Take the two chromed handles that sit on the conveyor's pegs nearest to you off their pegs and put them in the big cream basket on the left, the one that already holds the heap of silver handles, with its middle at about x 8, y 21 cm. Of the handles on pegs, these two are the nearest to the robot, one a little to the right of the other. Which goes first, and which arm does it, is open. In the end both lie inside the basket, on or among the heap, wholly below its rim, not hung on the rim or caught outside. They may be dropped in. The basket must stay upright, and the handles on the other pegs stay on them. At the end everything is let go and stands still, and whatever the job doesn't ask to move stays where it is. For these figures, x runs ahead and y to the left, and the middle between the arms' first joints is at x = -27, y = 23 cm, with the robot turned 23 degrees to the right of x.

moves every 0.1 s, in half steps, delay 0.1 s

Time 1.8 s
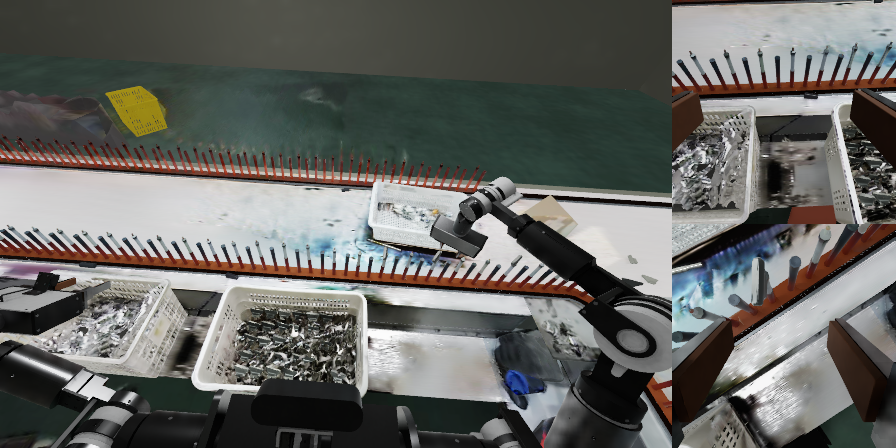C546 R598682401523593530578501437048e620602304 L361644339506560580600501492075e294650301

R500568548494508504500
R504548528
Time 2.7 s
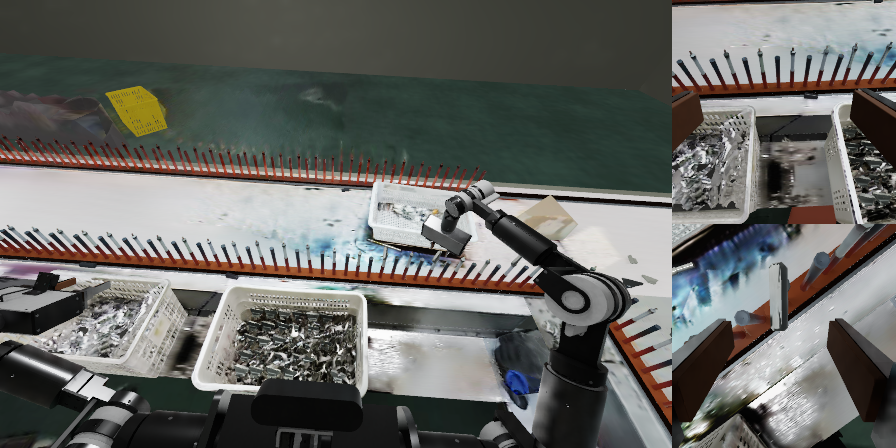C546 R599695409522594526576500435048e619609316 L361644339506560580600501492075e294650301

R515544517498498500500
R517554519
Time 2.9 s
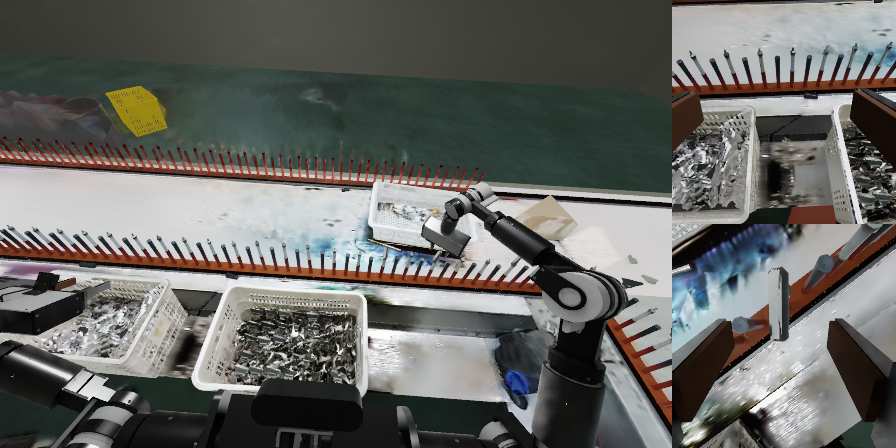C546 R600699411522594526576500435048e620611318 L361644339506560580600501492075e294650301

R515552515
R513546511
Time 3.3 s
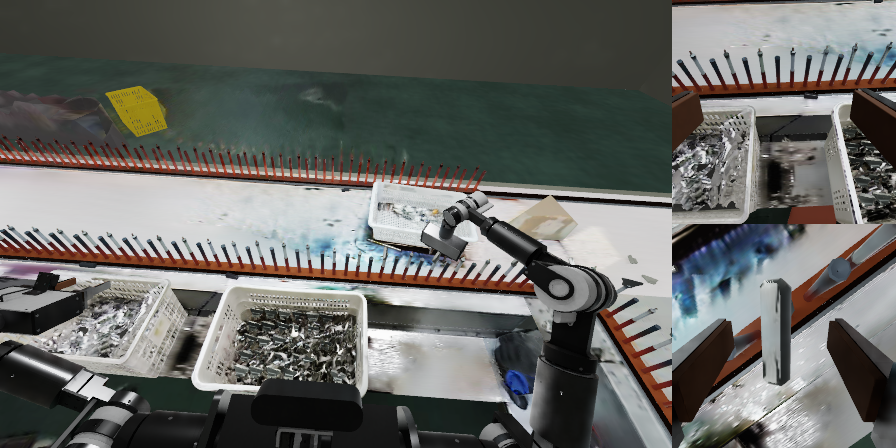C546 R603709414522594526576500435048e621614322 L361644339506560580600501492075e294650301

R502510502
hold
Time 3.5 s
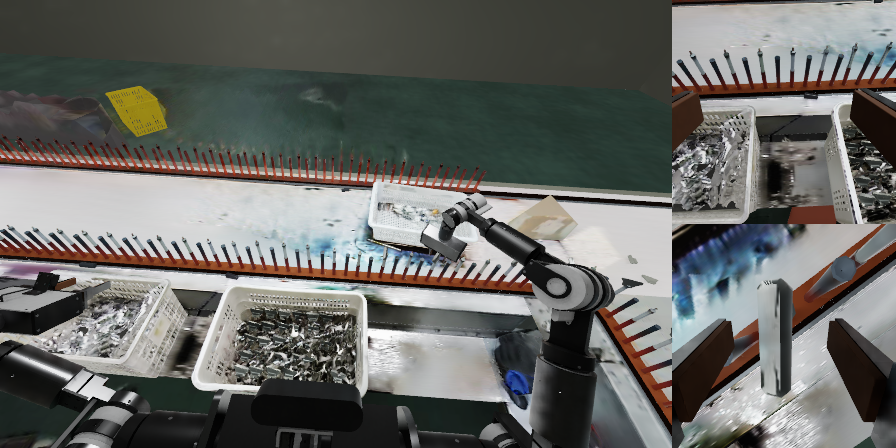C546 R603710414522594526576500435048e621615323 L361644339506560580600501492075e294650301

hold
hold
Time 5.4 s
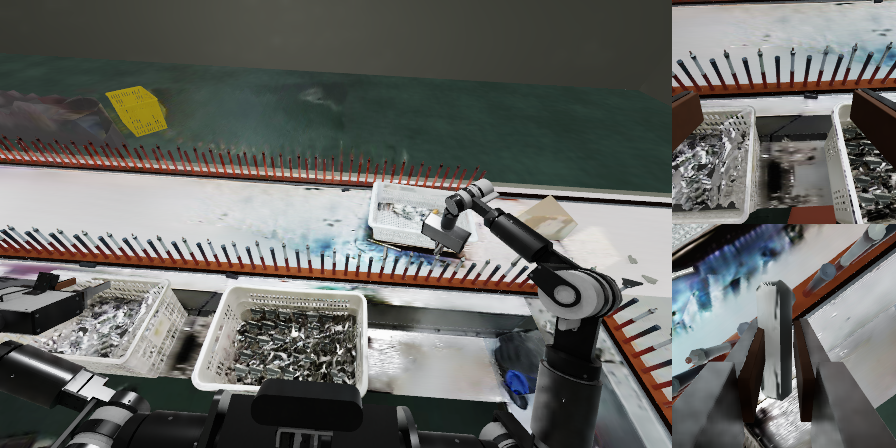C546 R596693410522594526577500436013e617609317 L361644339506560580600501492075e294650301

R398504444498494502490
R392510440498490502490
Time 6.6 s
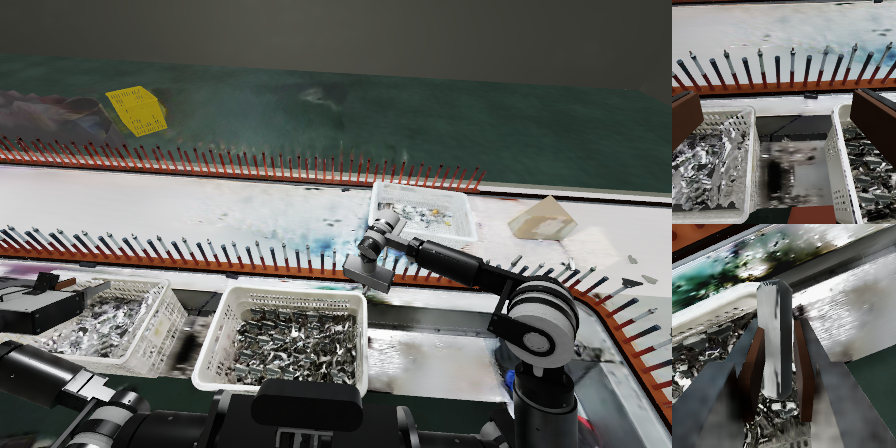C546 R525700369511597524591500459013e584604309 L361644339506560580600501492075e294650301

R390514438496486502490
R392526438496486502490
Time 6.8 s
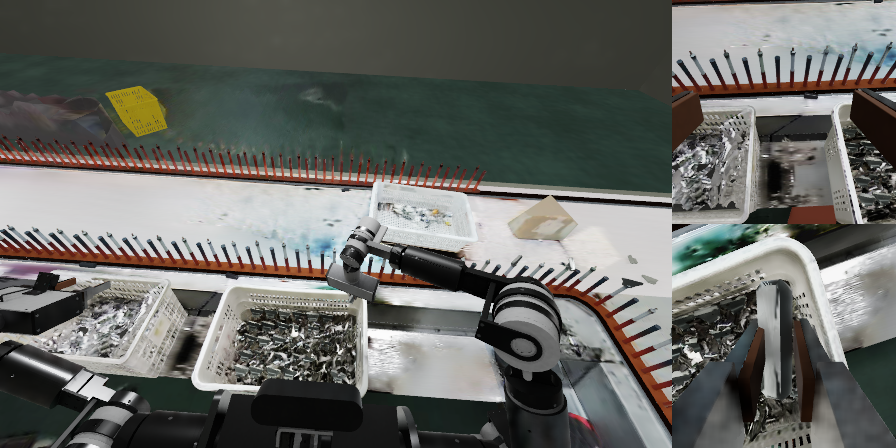C546 R512702362509597523593500464013e577606308 L361644339506560580600501492075e294650301

R396536440498488500490e437532517
R408560447498488500490e442542528
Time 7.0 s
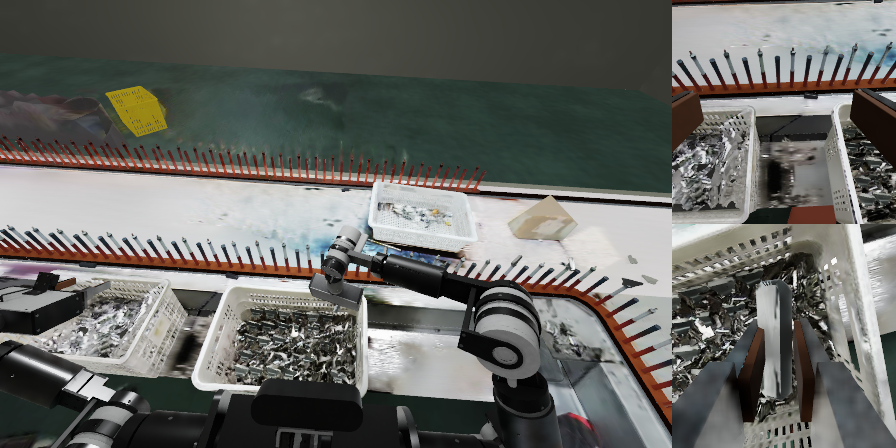C546 R501706356508597523595499468013e569609310 L361644339506560580600501492075e294650301

R415580451496488502490
R441600463496490502490
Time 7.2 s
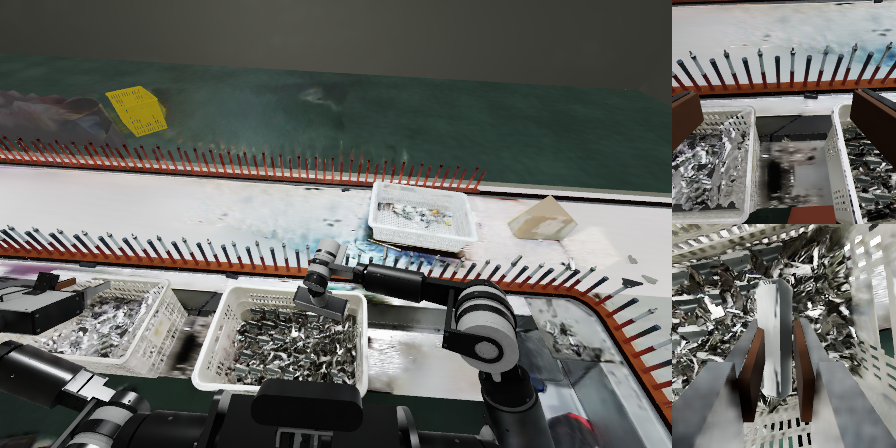C546 R490717350506597522596500473013e563617316 L361644339506560580600501492075e294650301

R458616473496492502490
R475620480496494502490
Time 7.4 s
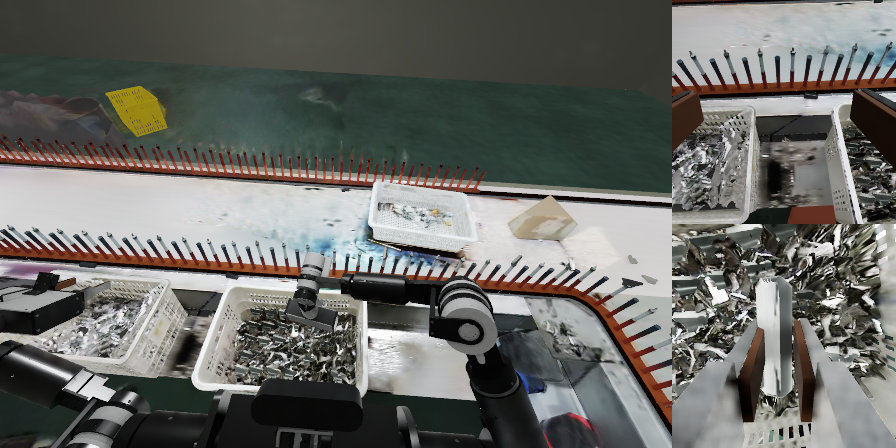C546 R487727348506597522597500475013e562626325 L361644339506560580600501492075e294650301

R487620487496496502490
R496602494e502626578
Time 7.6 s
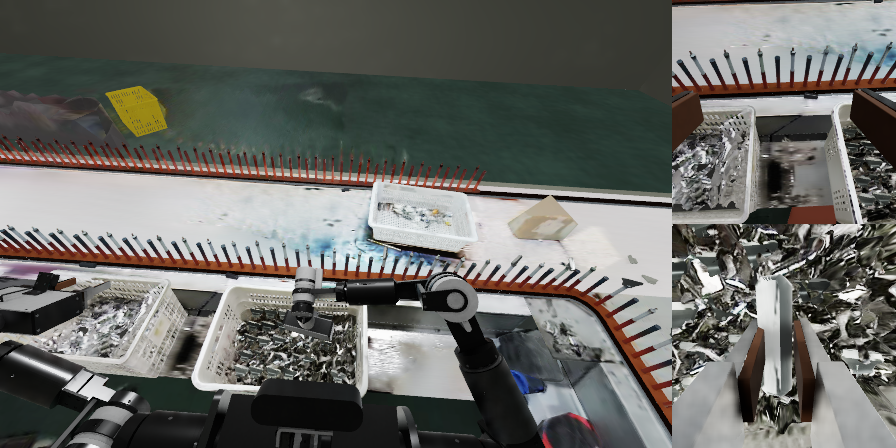C546 R486740348505598521597500476013e562640336 L361644339506560580600501492075e294650301

R494584494
R498556496
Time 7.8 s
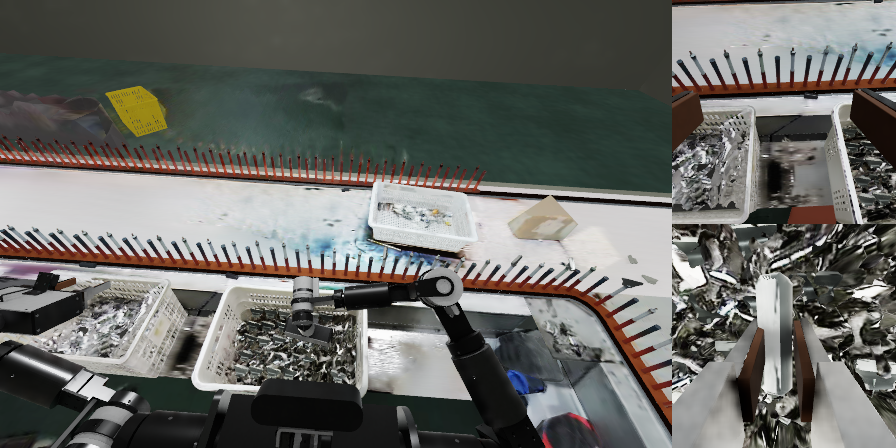C546 R486750347505598520597500477013e562654343 L361644339506560580600501492075e294650301

R498534494
R500514498
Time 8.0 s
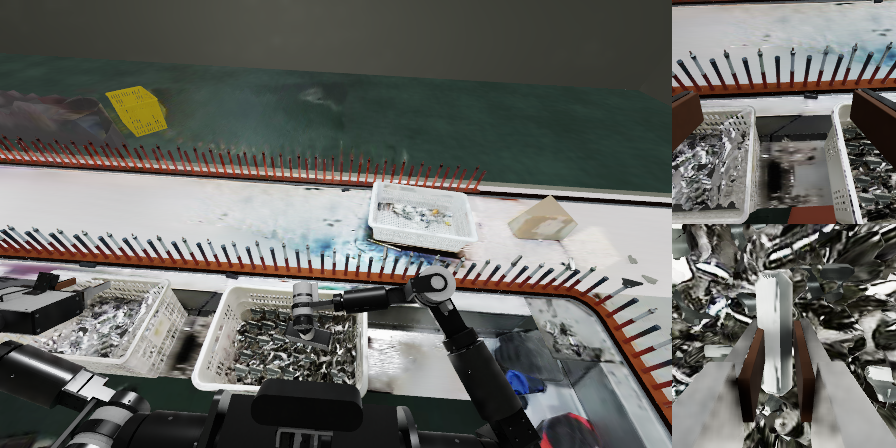C546 R486753347505598520597500477013e562657345 L361644339506560580600501492075e294650301

hold
hold
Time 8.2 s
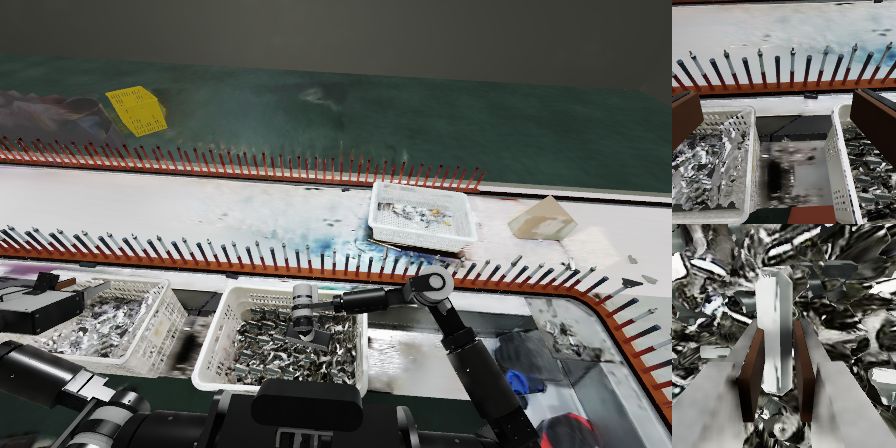C546 R486753347505598520597500477013e562658345 L361644339506560580600501492075e294650301

hold
R500500500500500500535
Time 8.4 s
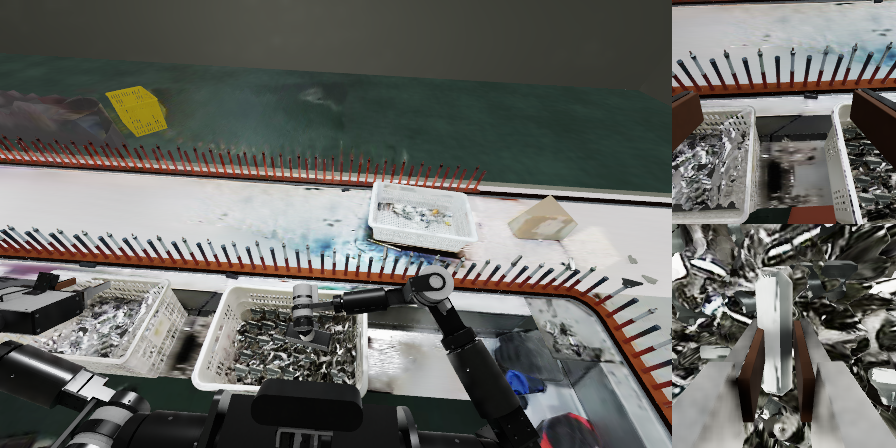C546 R486753347505598520597500477013e562658345 L361644339506560580600501492075e294650301

R500500500500500500535
R500500500500500500519
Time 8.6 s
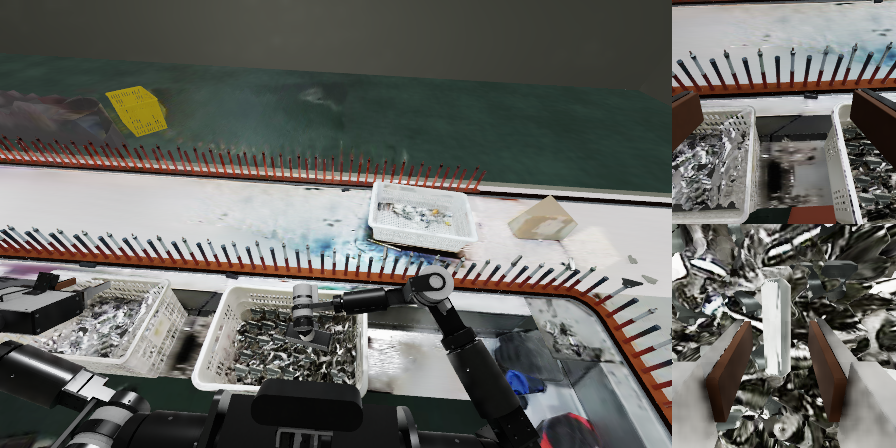C546 R486753347505598520597500477047e562658345 L361644339506560580600501492075e294650301

hold
hold
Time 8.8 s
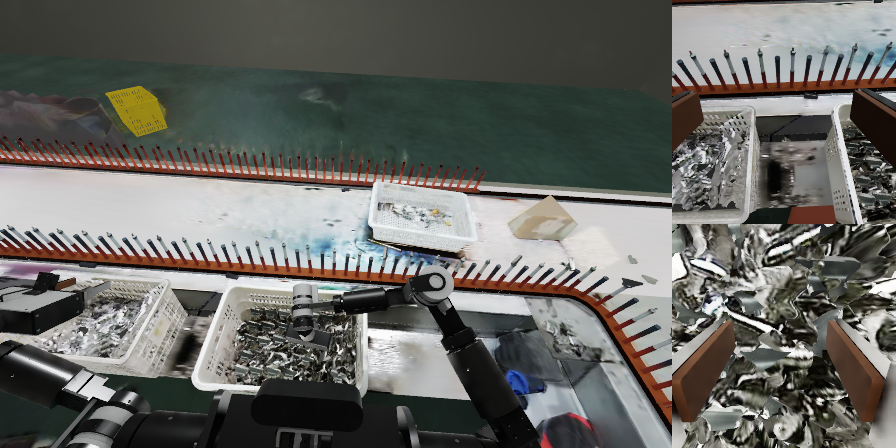C546 R486753347505598520597500477047e562658345 L361644339506560580600501492075e294650301

hold
hold
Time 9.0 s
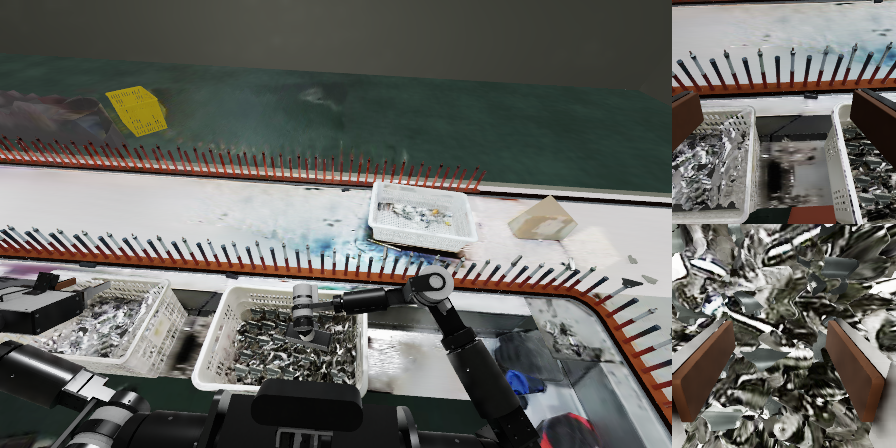C546 R486753347505598520597500477047e562658345 L361644339506560580600501492075e294650301

hold
hold
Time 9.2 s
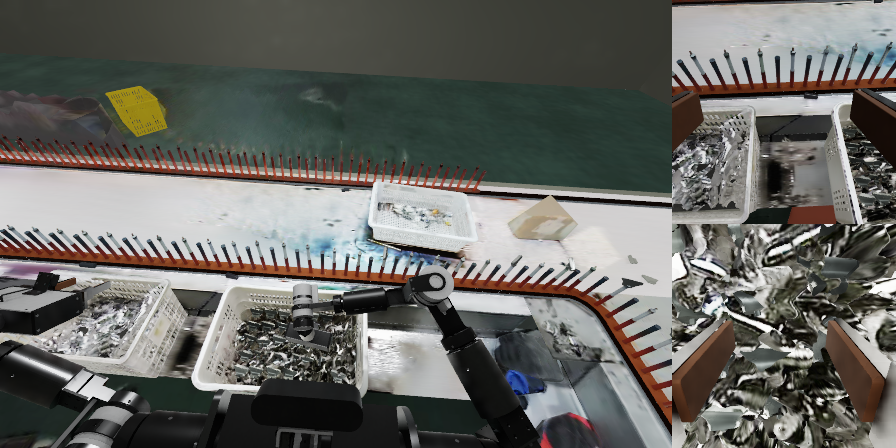C546 R486753347505598520597500477047e562658345 L361644339506560580600501492075e294650301

hold
R500482500
R500464500
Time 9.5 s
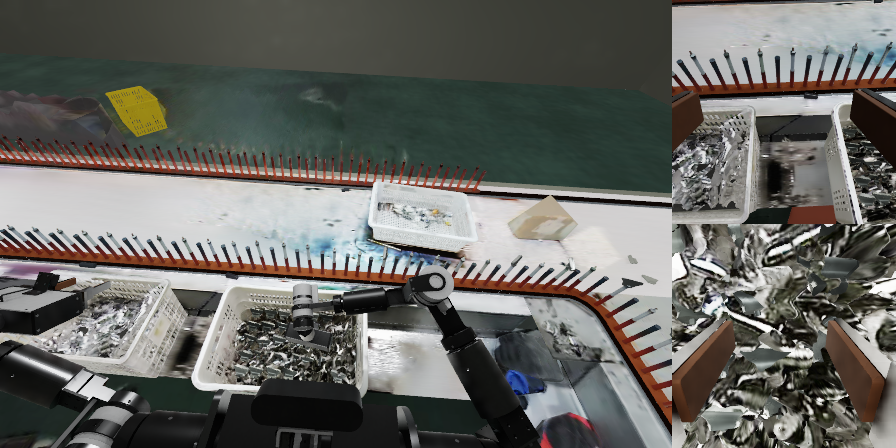C546 R486752347505598520597500477047e562657345 L361644339506560580600501492075e294650301

R498432502
R498404502
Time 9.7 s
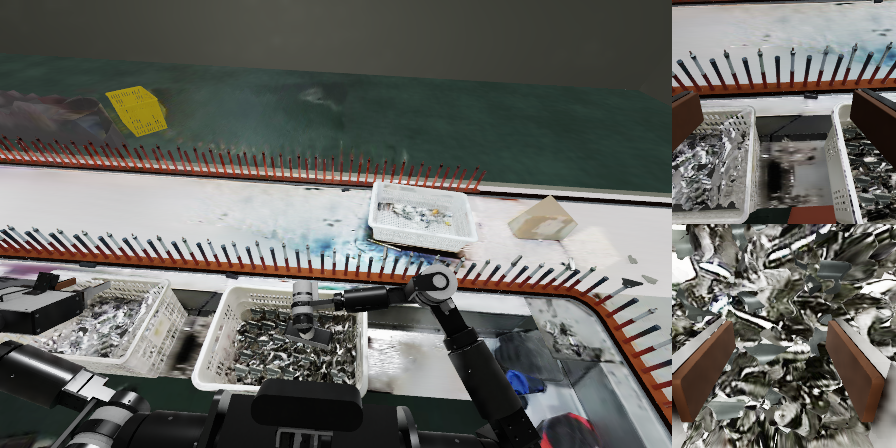C546 R486742347505598520597499477047e563652343 L361644339506560580600501492075e294650301

R502386504502500500500
R505378508504500500500
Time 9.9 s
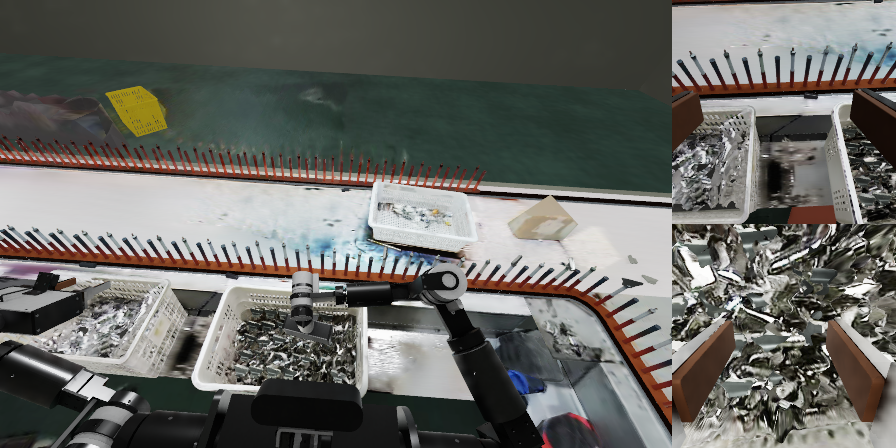C546 R486732347506598520597499477047e564647342 L361644339506560580600501492075e294650301

R516380521506502500500
R528382530
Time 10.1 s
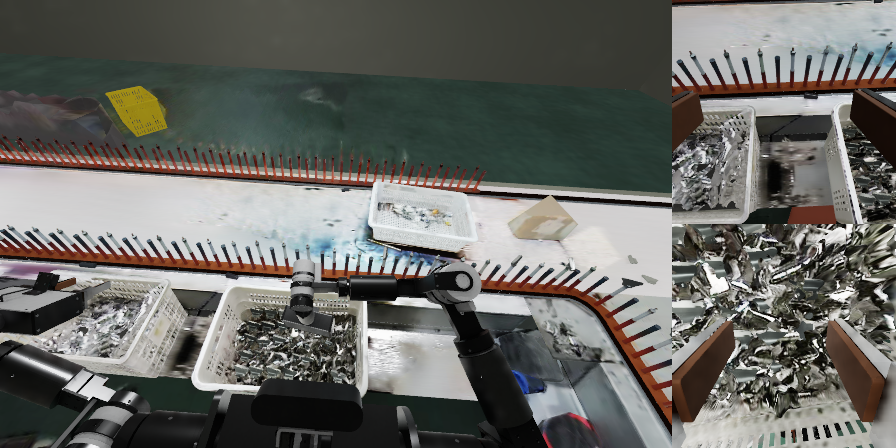C546 R488719349506597522597500476047e567641339 L361644339506560580600501492075e294650301

R545398546504502500500
R560412561506502498500
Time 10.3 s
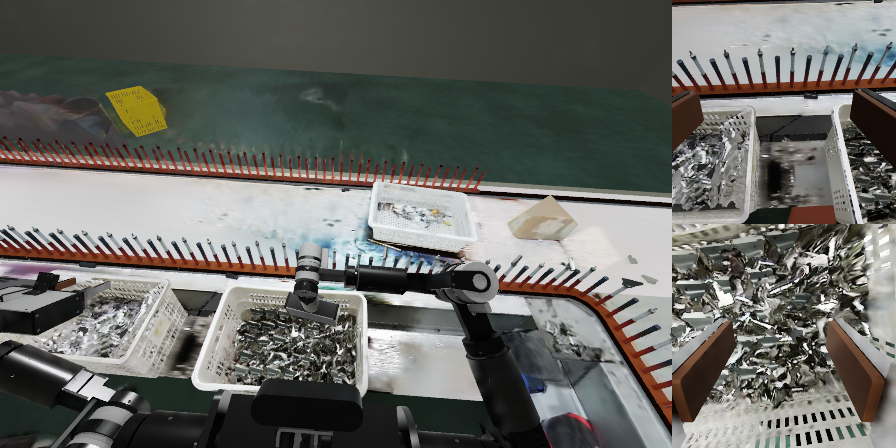C546 R493708354506597523597500475047e572635337 L361644339506560580600501492075e294650301

R571432574506502498500
R578452580506504500500
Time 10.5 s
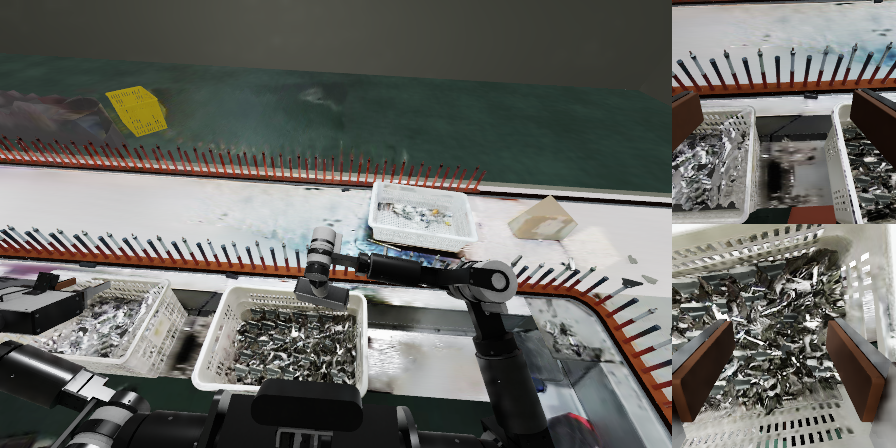C546 R500700362507596525597500475047e579632337 L361644339506560580600501492075e294650301

R586468585506504500500
R588480587506502498500
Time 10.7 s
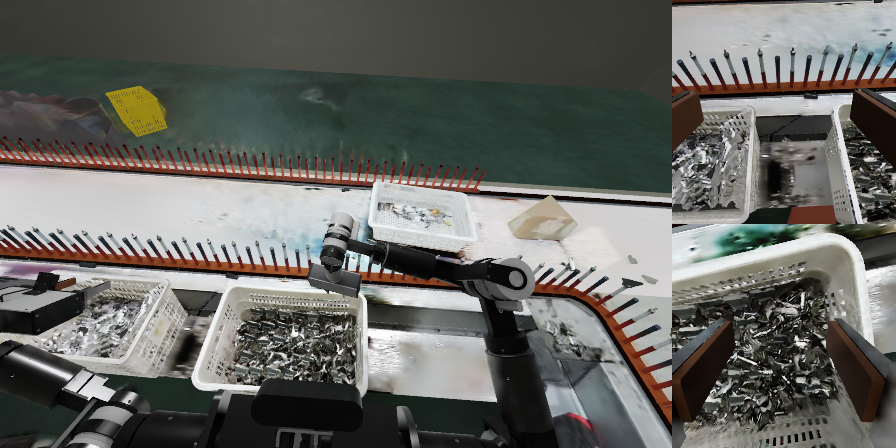C546 R510696371507596528596500474047e587631338 L361644339506560580600501492075e294650301

R590484587504502498500
R588486585504504498500
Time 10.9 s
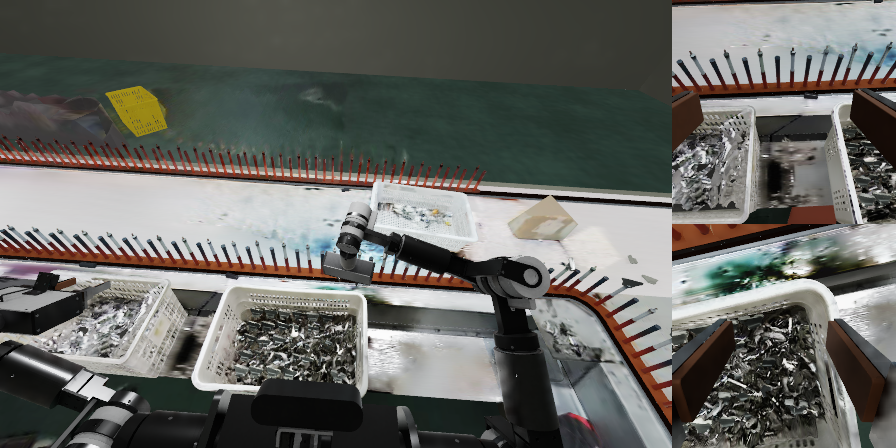C546 R520694381508595529596500473047e594631339 L361644339506560580600501492075e294650301

R588486585e558492496
R590486587504502500500e555494494
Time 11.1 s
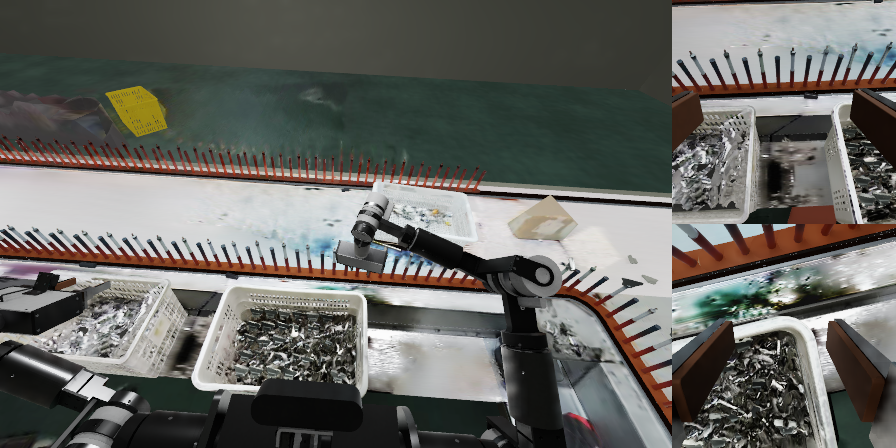C546 R529693390509595530596500472047e601631339 L361644339506560580600501492075e294650301

R588492585
R584502583502502498500
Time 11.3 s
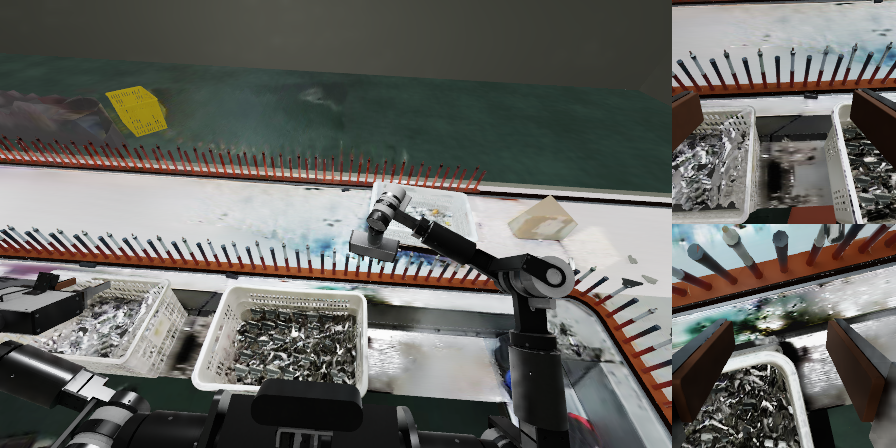C546 R539692400509594532596500472047e606631339 L361644339506560580600501492075e294650301

R569514567
R554522550
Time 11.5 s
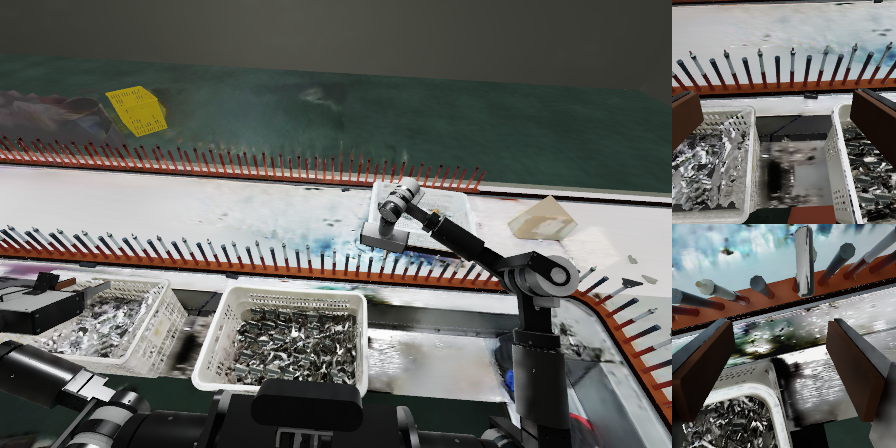C546 R547693408510594533596500471047e610633341 L361644339506560580600501492075e294650301

R536520533
R521516520
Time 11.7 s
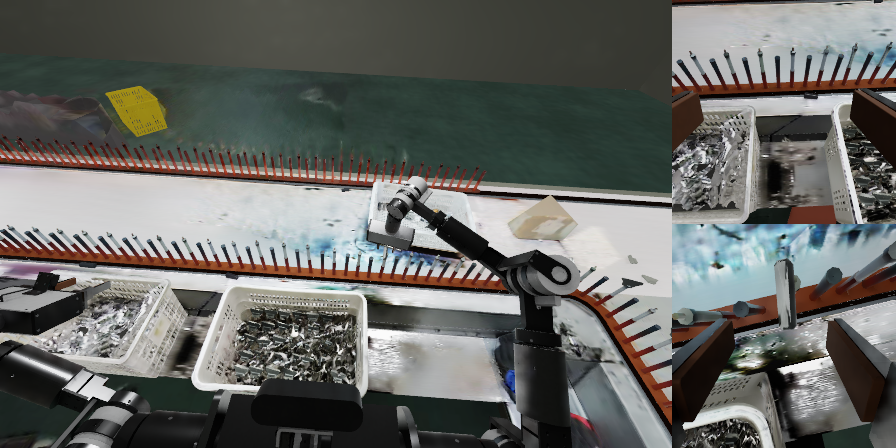C546 R551695412510594533596500471047e613635341 L361644339506560580600501492075e294650301

R509508509
hold
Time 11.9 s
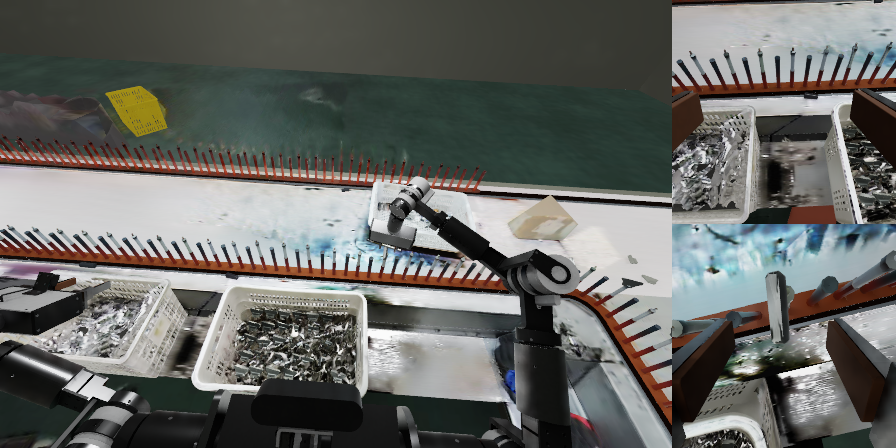C546 R552696413510594532596500471047e613636342 L361644339506560580600501492075e294650301

hold
hold
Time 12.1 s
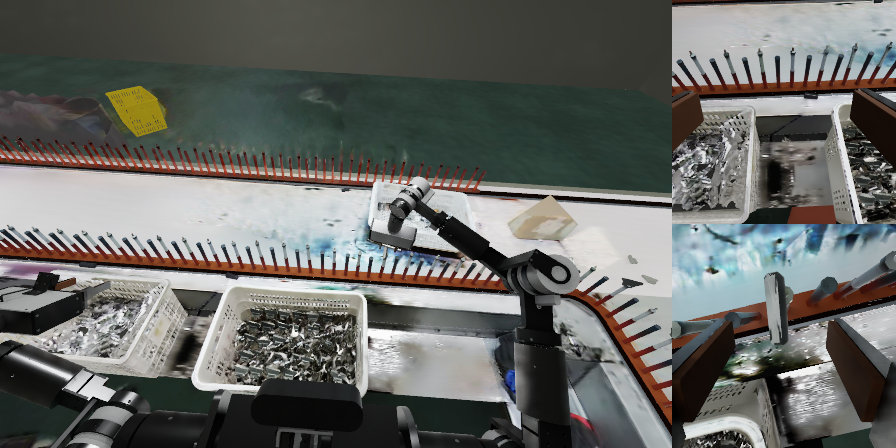C546 R552696413510594532596500471047e614636342 L361644339506560580600501492075e294650301

R502512504500498500500
R503526508500496500500
R503540512500492500500
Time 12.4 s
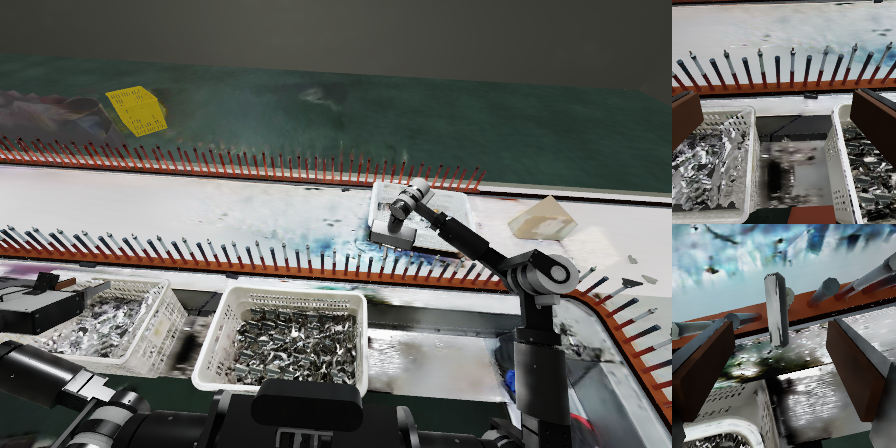C546 R553699414509594533596500472047e615637343 L361644339506560580600501492075e294650301

R505548516500488500500
R505542514500492500500
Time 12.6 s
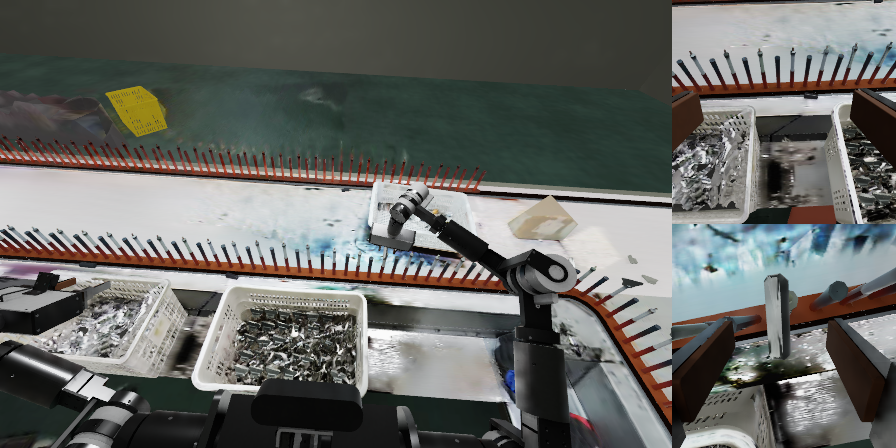C546 R553704416508594533597500477047e616640344 L361644339506560580600501492075e294650301

R503536510
R504524506
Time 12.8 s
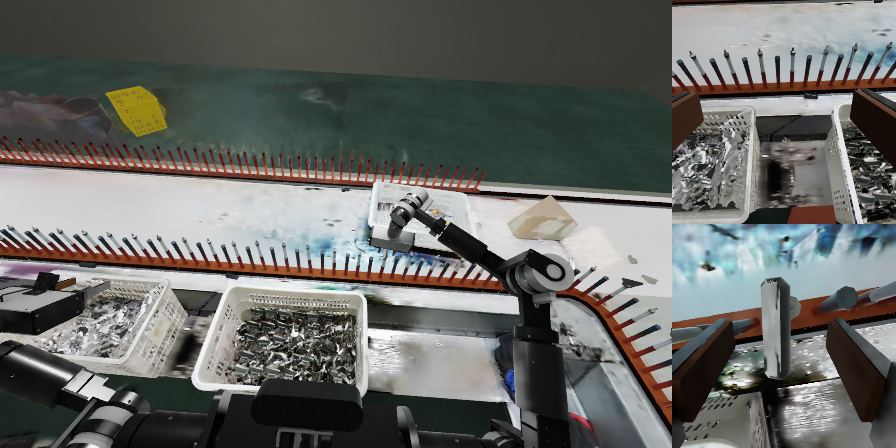C546 R553708417507594534598500478047e617642345 L361644339506560580600501492075e294650301

R502514504
R500508502
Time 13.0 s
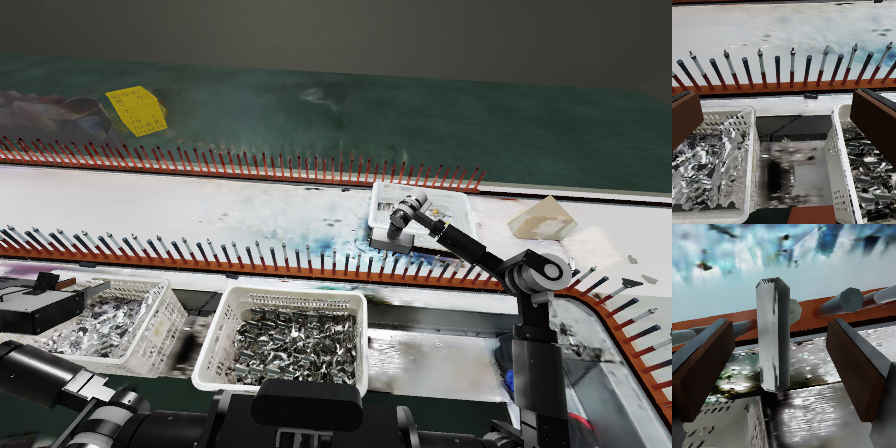C546 R553710417507594533598500478047e617643345 L361644339506560580600501492075e294650301

hold
hold
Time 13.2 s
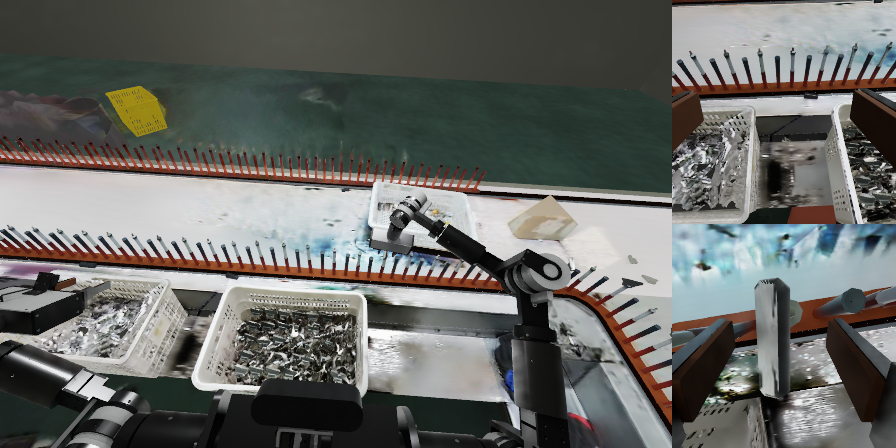C546 R553710417507594533598500478047e617643345 L361644339506560580600501492075e294650301

hold
R500500500500500500460
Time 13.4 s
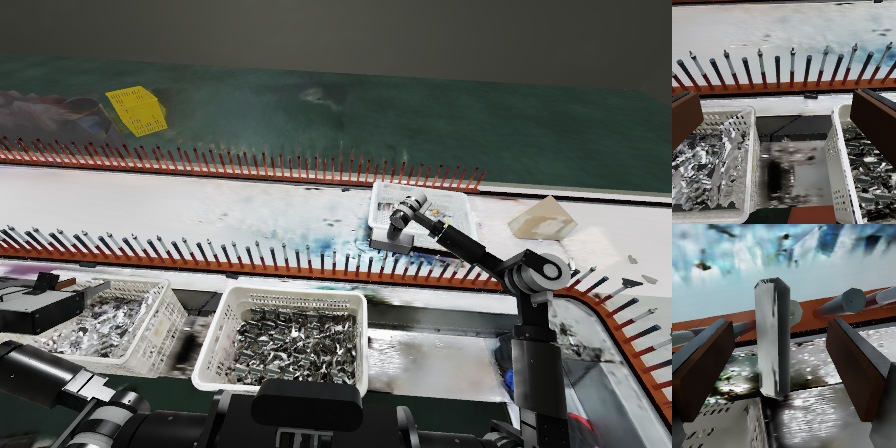C546 R553710417507594533598500478047e617643345 L361644339506560580600501492075e294650301

R500500500500500500460
R500500500500500500475
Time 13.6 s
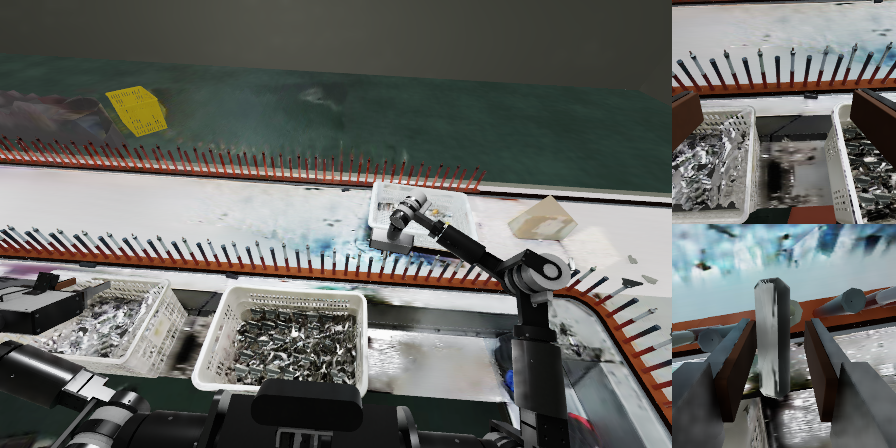C546 R553710417507594533598500478013e617643345 L361644339506560580600501492075e294650301

R500500500500500500487
R500500500500500500487
